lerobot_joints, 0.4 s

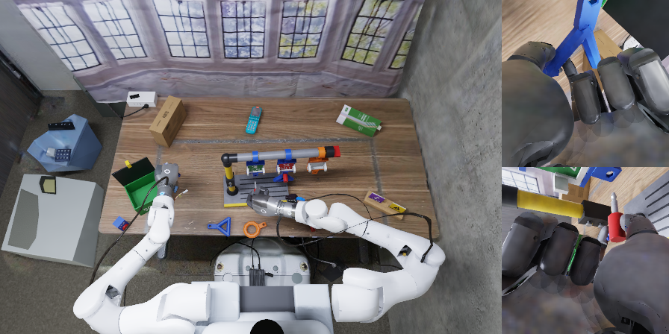R joints -28 -67 -56 -139 -110 22 1, 420 32 180, 83 21 -52, 9 -96 -25, 16, tips -49 -148 236, -47 -173 236, -21 -141 139, -5 -146 136, 10 -155 126. L joints 80 70 5 -127 47 37 -18, 511 375 143, 29 23 -93, 91 24 34, 13, tips -41 153 223, -44 176 224, -19 148 133, 3 148 132, 18 157 122. Camera -38 34 1387, 43 1 -90, -1 -100 -2
{"right_j1.pos": -27.6, "right_j2.pos": -66.9, "right_j3.pos": -55.6, "right_j4.pos": -139.0, "right_j5.pos": -109.6, "right_j6.pos": 21.7, "right_j7.pos": 1.3, "right_grip.pos": 17, "right_thumb_x.pos": -48.8, "right_thumb_y.pos": -148.1, "right_thumb_z.pos": 236.0, "right_index_x.pos": -47.1, "right_index_y.pos": -173.2, "right_index_z.pos": 236.0, "right_middle_x.pos": -21.2, "right_middle_y.pos": -141.2, "right_middle_z.pos": 138.6, "right_ring_x.pos": -5.5, "right_ring_y.pos": -146.1, "right_ring_z.pos": 136.0, "right_little_x.pos": 9.7, "right_little_y.pos": -155.4, "right_little_z.pos": 126.1, "left_j1.pos": 79.8, "left_j2.pos": 69.7, "left_j3.pos": 4.8, "left_j4.pos": -127.1, "left_j5.pos": 46.8, "left_j6.pos": 37.2, "left_j7.pos": -17.9, "left_grip.pos": 13, "left_thumb_x.pos": -41.5, "left_thumb_y.pos": 152.5, "left_thumb_z.pos": 223.2, "left_index_x.pos": -43.9, "left_index_y.pos": 175.5, "left_index_z.pos": 224.4, "left_middle_x.pos": -19.0, "left_middle_y.pos": 147.8, "left_middle_z.pos": 133.2, "left_ring_x.pos": 2.6, "left_ring_y.pos": 148.2, "left_ring_z.pos": 132.1, "left_little_x.pos": 18.4, "left_little_y.pos": 156.7, "left_little_z.pos": 121.6}

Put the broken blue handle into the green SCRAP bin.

{"right_j1.pos": -27.6, "right_j2.pos": -66.9, "right_j3.pos": -55.6, "right_j4.pos": -139.0, "right_j5.pos": -109.6, "right_j6.pos": 21.7, "right_j7.pos": 1.3, "right_grip.pos": 0, "right_thumb_x.pos": -48.8, "right_thumb_y.pos": -148.0, "right_thumb_z.pos": 236.1, "right_index_x.pos": -47.1, "right_index_y.pos": -173.2, "right_index_z.pos": 236.0, "right_middle_x.pos": -21.2, "right_middle_y.pos": -141.2, "right_middle_z.pos": 138.6, "right_ring_x.pos": -5.5, "right_ring_y.pos": -146.1, "right_ring_z.pos": 136.0, "right_little_x.pos": 9.7, "right_little_y.pos": -155.4, "right_little_z.pos": 126.1, "left_j1.pos": 76.4, "left_j2.pos": 61.2, "left_j3.pos": 11.7, "left_j4.pos": -129.9, "left_j5.pos": 55.2, "left_j6.pos": 55.6, "left_j7.pos": -21.1, "left_grip.pos": 0, "left_thumb_x.pos": -41.6, "left_thumb_y.pos": 152.3, "left_thumb_z.pos": 223.3, "left_index_x.pos": -43.8, "left_index_y.pos": 175.3, "left_index_z.pos": 224.4, "left_middle_x.pos": -19.0, "left_middle_y.pos": 147.8, "left_middle_z.pos": 133.2, "left_ring_x.pos": 2.6, "left_ring_y.pos": 148.2, "left_ring_z.pos": 132.1, "left_little_x.pos": 18.4, "left_little_y.pos": 156.7, "left_little_z.pos": 121.6}
